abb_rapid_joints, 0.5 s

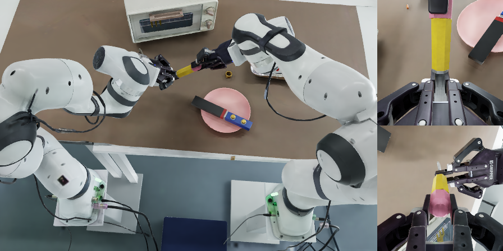R joints -7 -13 37 -137 74 129 153, 399 -7 180, -3 76 -65, -14 64 76, 28. L joints -45 -15 -3 -151 -88 167 118, 392 74 115, 32 -60 -73, -95 -25 -21, 17. Camera -223 -1 1111, 38 1 -92, 7 -100 2
T_ROB_R: MoveAbsJ [-6.8,-12.7,37.0,-136.7,73.6,129.0,153.2], vmax, fine, tool0;
T_ROB_R: g_MoveTo 28.2;
T_ROB_L: MoveAbsJ [-45.2,-15.3,-3.2,-151.0,-87.5,167.4,117.5], vmax, fine, tool0;
T_ROB_L: g_MoveTo 16.6;

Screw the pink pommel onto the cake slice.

T_ROB_R: MoveAbsJ [-7.2,-12.7,37.2,-136.6,73.7,128.5,153.4], vmax, fine, tool0;
T_ROB_R: g_MoveTo 0.4;
T_ROB_L: MoveAbsJ [-45.8,-15.8,-3.2,-151.4,-88.4,168.6,117.6], vmax, fine, tool0;
T_ROB_L: g_MoveTo 0.0;
